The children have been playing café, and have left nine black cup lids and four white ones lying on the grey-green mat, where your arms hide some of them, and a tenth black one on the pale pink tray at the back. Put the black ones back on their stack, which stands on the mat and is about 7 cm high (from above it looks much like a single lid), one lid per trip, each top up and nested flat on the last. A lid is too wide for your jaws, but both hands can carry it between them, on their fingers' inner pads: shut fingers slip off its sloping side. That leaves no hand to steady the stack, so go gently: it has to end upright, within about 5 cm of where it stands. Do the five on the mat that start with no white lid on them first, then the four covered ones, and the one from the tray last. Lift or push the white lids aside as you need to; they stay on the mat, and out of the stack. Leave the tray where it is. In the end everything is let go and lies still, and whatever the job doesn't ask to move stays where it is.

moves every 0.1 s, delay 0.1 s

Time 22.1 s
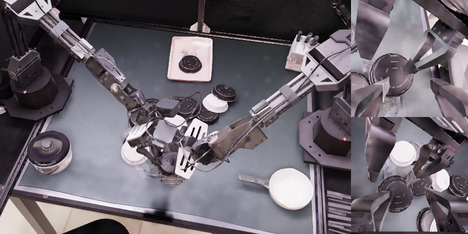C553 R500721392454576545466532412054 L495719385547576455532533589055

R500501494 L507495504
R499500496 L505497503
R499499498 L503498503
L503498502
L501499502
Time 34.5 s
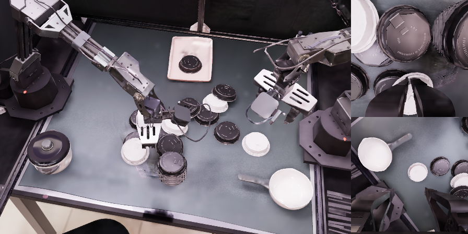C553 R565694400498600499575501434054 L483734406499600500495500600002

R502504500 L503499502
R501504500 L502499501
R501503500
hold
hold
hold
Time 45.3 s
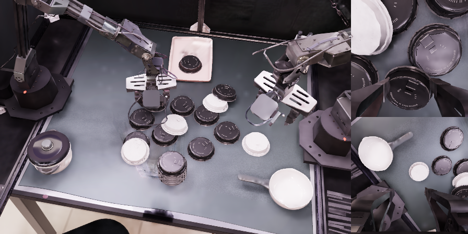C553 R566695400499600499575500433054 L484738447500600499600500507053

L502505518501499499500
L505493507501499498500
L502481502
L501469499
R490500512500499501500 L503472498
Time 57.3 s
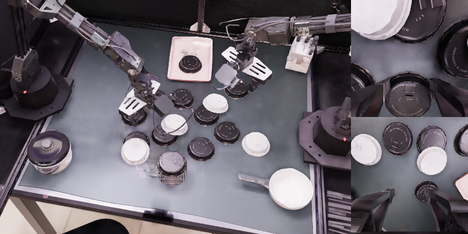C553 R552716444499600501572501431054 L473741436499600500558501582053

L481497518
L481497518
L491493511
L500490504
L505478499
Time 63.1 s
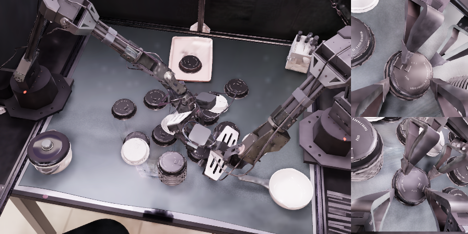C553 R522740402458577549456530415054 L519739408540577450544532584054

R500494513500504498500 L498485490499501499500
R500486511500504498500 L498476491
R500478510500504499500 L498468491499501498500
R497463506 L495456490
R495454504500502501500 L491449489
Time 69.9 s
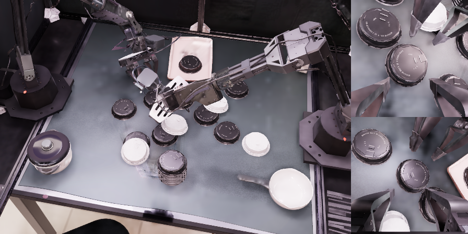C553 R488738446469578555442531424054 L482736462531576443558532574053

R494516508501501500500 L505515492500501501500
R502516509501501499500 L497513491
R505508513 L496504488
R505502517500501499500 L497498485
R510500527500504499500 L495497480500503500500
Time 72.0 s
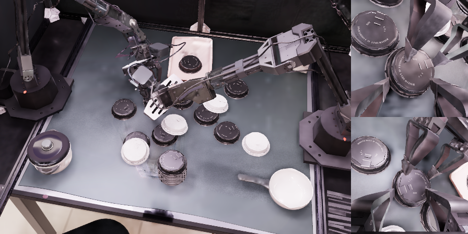C553 R486735449469577556442531425054 L484735457532577444556532576054

R510451488501503501500 L506456462500502498500
R513451476501502501500 L508455450500501499500
R514457465501500501500 L510460439500500498500
R515463461501498501500 L512465435500499497500
R515471459502498501500 L512475433500497498500
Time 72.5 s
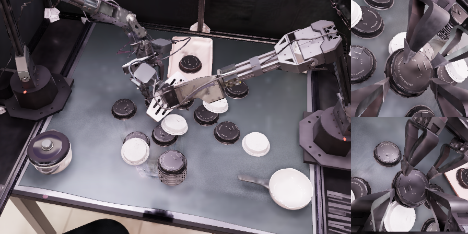C553 R490719432467577554444530423054 L487719439533577445554532578054

R516476456501498501500 L512481431500497499500
R514480454501497501500 L512485429500497498500
R513482454501497502500 L513485429500496497500
R512491453501497501500 L513488429499496497500
R512498452502498500500 L513493429499497497500
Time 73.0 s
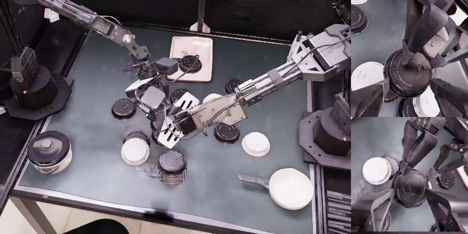C553 R495714405462577551451530418054 L493713411538576448547532582054

R510503459 L511498433500499497500
R507506467502500500500 L508502437500500498500
R504509482 L506506451
R501511493502503500500 L504509463
R497506505502504501500 L501504476
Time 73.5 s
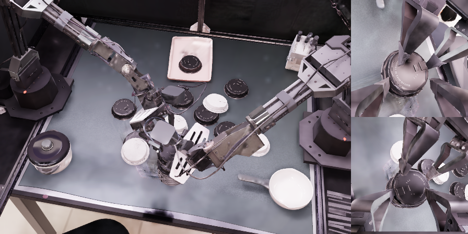C553 R500718385460577549455530416054 L497716391540577450544532584054

R496501512502504501500 L499499483
R495497515502503501500 L498496487
R495497515502503500500 L498496487
R495497515502503500500 L498496487
R496497514502503500500 L498496487
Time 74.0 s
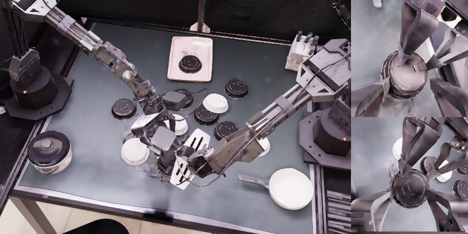C553 R500719385460577550454531416054 L498717390541576450544531584054

R496497514501503501500 L497497488
R497498514 L497498489
R497498514 L496497489
R498499514501503500500 L496497489
R501501515501501499500 L494505490499501500500
R505503516 L492512492500501502500
R505507516501501498500 L491515492
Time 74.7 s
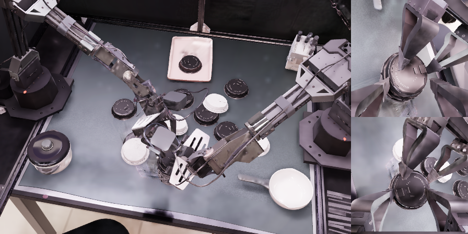C553 R501720385460577550455531416054 L499718390542576450543532584054

R502507514 L491513492
R499502503 L498509502
R499499489498498501500 L508506515500497499500
R501498476498495502500 L513501524500494499500
R502499466497494501500 L516497530500493498500
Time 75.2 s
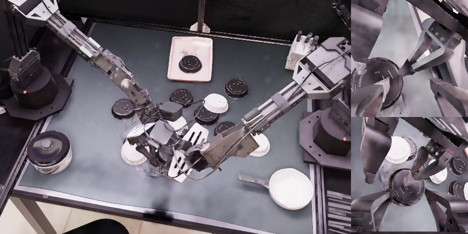C553 R500722391463577552453533418054 L495721386538576448546533582054

R502491465497494502500 L512493529501494498500
R501484470497496503500 L508490526501496498500
R507480480498497501500 L500481519
R514477486 L494474513
R514481499498498501500 L496480526
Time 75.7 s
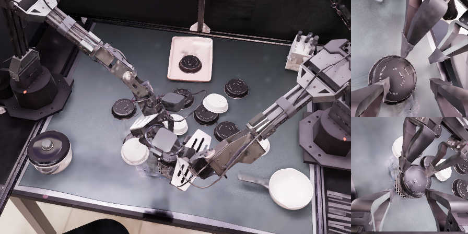C553 R502717384461577550455531417054 L496718392540577450543532584054

R513491512 L501488541
R515495535 L503491562500497499500
R517492554499498500500 L504489576499495499500
R519494563 L501492580499495499500
R520498564499497501500 L499497580499495500500
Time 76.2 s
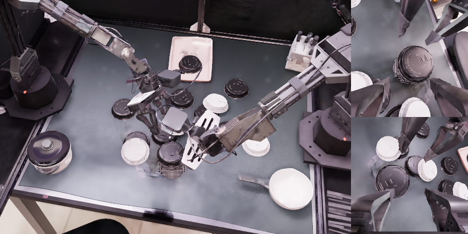C553 R509715403461577550455531416054 L494714413540576450544532584054

R520506562499496500500 L497507578499495501500
R519510561499496500500 L496514577500496501500
R519516560 L497516575500496500500
R518520559 L498519574500496500500
R515524553 L497524566499497501500
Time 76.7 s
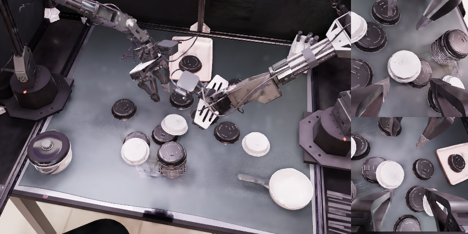C553 R517720434460577549457531416054 L493719443542576450543531585054

R513527547 L496526560499497502500
R509524532499497501500 L497524546499497501500
R506523521 L499520535
R503516506499497499500 L500512521
R501510497 L500505514
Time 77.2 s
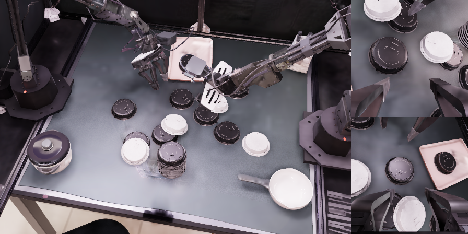C553 R521727452458576550457531416054 L492728459541576450542533585054

R500507492 L501501510
R500507492 L501500509
R500506492 L501500509
R500506492 L501501509
R499504493 L501500509
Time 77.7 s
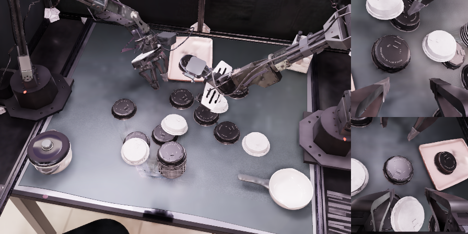C553 R521728451458576549457531415054 L492729460542576450541533585054

R499503494 L500500505
R500502496
hold
hold
hold
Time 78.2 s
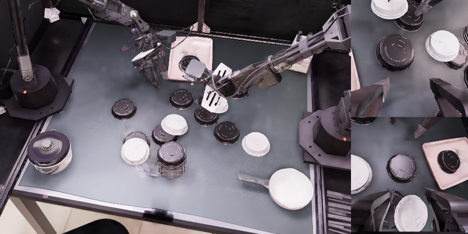C553 R521729450458577548458531414054 L492729461542576451540533585054

hold
R486502498500500502500 L511506499501501500500
R473504496500500503500 L523512499
R464510496500499503500 L530518499
R462515497 L533521497501502500500
R471517502 L526521495
R480516504500501502500 L518520495
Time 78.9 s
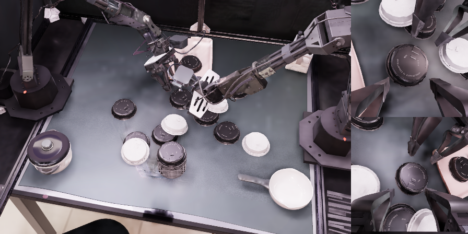C553 R510736448457577547459530414054 L503736462541577451541532585054

R489512506 L506517493500500501500
R496509508501501500500 L496516492499500502500
R497503512 L496506488
R497497516 L497499484500501500500
R501495523501503501500 L496498476500503500500
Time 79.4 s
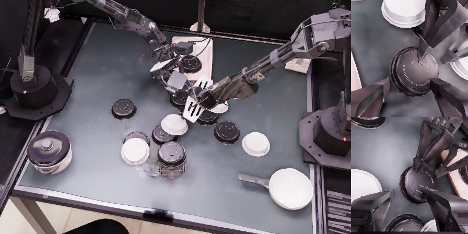C553 R508740450457577547459530414054 L505740461542576451540533586054

R505494527502505501500 L495497469499505500500
R503494520502504501500 L496496476499505500500
R504494519502504501500 L495496479499505500500
R504494519501504501500 L495496479499505500500
R503494519501504501500 L495496479499505500500
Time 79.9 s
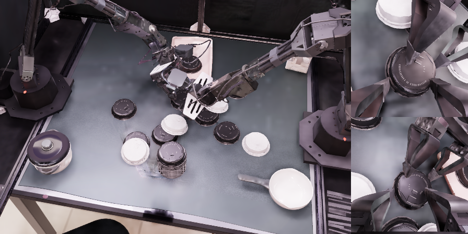C553 R508740452457577548459530414054 L505741459542577451540533586054

R504495519501504501500 L495496479499505500500
R504494519501505501500 L495496479500505501500
R504494519501504501500 L496496480500505500500
R504494519501505501500 L497497481499505500500
R504494519502505501500 L497497481499504500500
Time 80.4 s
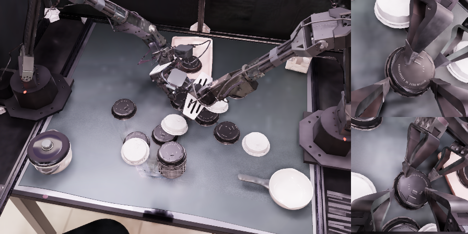C553 R507740451456577547459530414054 L505740458542577451540532586054

R501489512501504502500 L499493488500503499500
R496483505501503502500 L501490494500502499500
R496475504501503502500 L502482493
R497468504501502502500 L503474492
R497459497501502503500 L500464485
R495452490500502503500 L495458477500502499500
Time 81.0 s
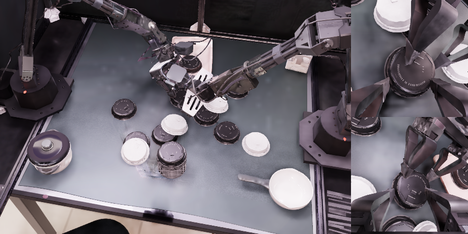C553 R507733451457576548458531415054 L505735458541577451540533586054

R493447473500502503500 L493452461
R492445460500502503500 L491451448
R491455447500502502500 L490458436501503499500
R490466441500502501500 L489465431501503499500
R490475438 L490472427500503498500
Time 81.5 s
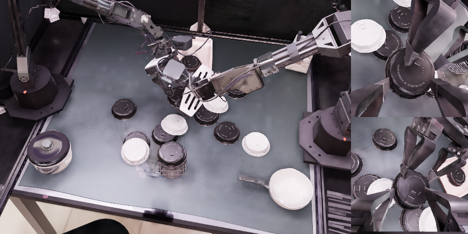C553 R505715432457576549457530415054 L502716438541577451541532585054

R489479437500503501500 L492475426500503497500
R489486436500503501500 L492486425500503498500
R489491435 L492493424500503499500
R490498442 L492499430500503499500
R490502448500502500500 L493503437
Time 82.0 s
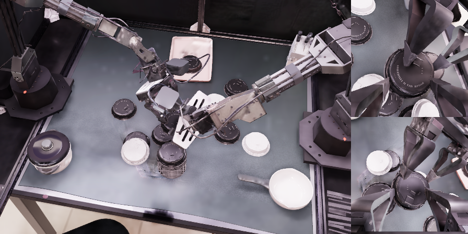C553 R501711401458577549455529415054 L499711408540577450543532584054

R492507463 L493512453
R493510475501502501500 L493518465501501500500
R497513492 L495520481
R500514503502501500500 L497519490
R501512508 L497517496
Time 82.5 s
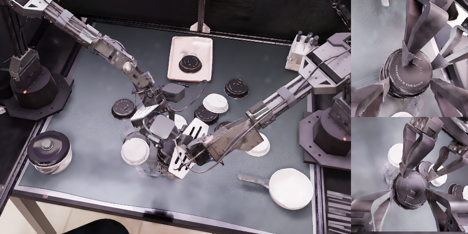C553 R499717389459577549455529416054 L497717395540577450544532584054

R500511509 L497515497
R500509509 L497513497
R500507507 L498512497
R498503504 L500508501
R496498502500501502500 L501506504500499501500
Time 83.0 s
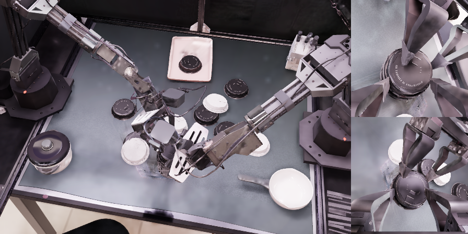C553 R499721390459577549455530416054 L497721396540577450544531584054

R496496496 L503501509500498500500
R497495490499499502500 L504498512500498499500
R497488488 L504495516
R497480485499498503500 L504492518
R504481487499498501500 L498485515
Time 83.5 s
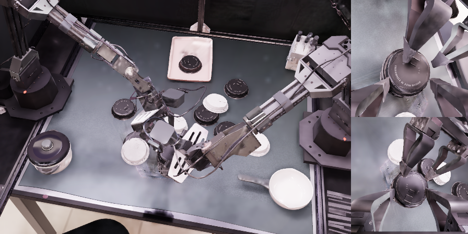C553 R499720389460577550453530417054 L496721397539577450544532584054

R511484490500498499500 L492479509500499500500
R508485492 L495483507
R504488493 L499491506
R502491493 L502495506
R501490493 L503496505
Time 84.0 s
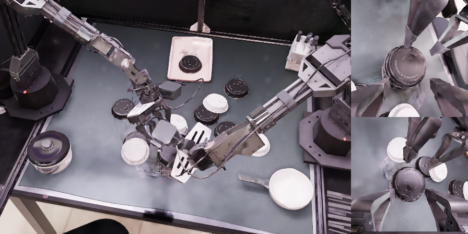C553 R502718388462578550454531417054 L494717398538577449544533583054

R501491493 L503496505
R500491493 L503496505
R500493494 L503497504
R500496497 L503499504
R500498499 L502499503
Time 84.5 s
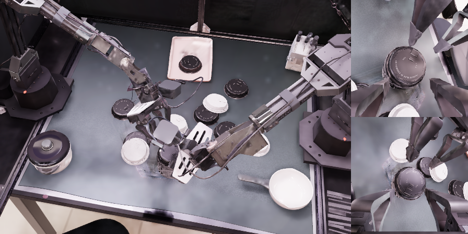C553 R502716386460578549455530416054 L494716399539577450544532584054

L501500502
L501500502
hold
hold
hold
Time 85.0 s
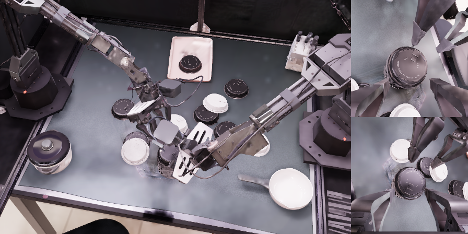C553 R502716387460577549455530416054 L494716399540577450544532584054

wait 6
R497496510 L491495510
R495493520 L484489520
R484491537 L468487536
R474492551 L457490547
R468497558 L449499553
R466501558 L447506554
